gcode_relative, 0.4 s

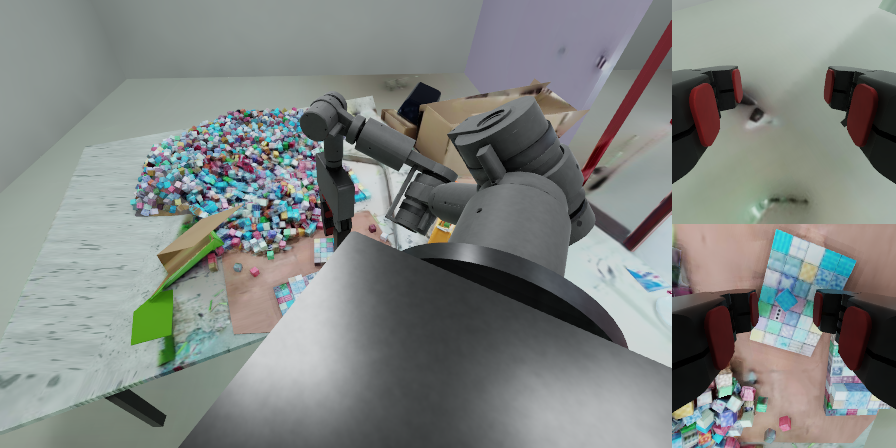R 471 -620 48, 0 0 -100, -79 62 0, 81. L 709 426 -12, 75 2 -67, 0 -100 -3, 106. Base. Head -59 46. Camera 106 -48 816, 37 -59 -71, -85 -53 -1

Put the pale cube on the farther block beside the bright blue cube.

T1 G91 G1 X-0.1 Y-0.2 Z19.4 A0.0 B0.0 C0.0 S106.0
